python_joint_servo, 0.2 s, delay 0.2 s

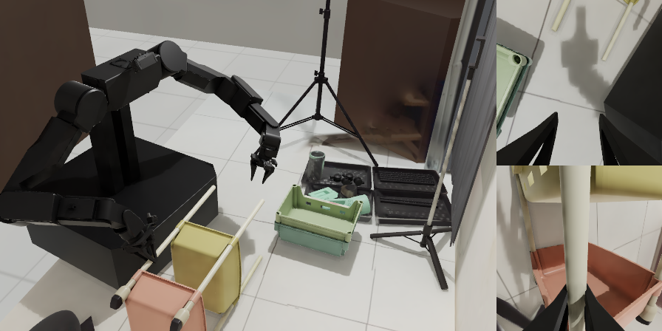R joints 2 53 20 -113 12 48 35, 436 -304 296, 52 10 -85, 84 10 53, 14. L joints 31 -49 -50 77 67 -40 -66, 482 270 269, -9 -40 -91, -81 -51 31, 44. Torso joints 312. Base. Camera 1262 -1081 1403, -43 70 -56, 85 52 0
right.servo_j([0.041, 0.930, 0.357, -1.976, 0.210, 0.841, 0.604])
right.gripper.move(0.014)
left.servo_j([0.537, -0.848, -0.870, 1.345, 1.165, -0.705, -1.154])
left.gripper.move(0.044)
torso.move(0.312)
base.move(0.000, 0.000, 0.000)

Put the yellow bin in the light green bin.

right.servo_j([0.035, 0.931, 0.362, -1.964, 0.200, 0.861, 0.624])
right.gripper.move(0.000)
left.servo_j([0.451, -0.891, -0.828, 1.516, 1.425, -0.490, -1.184])
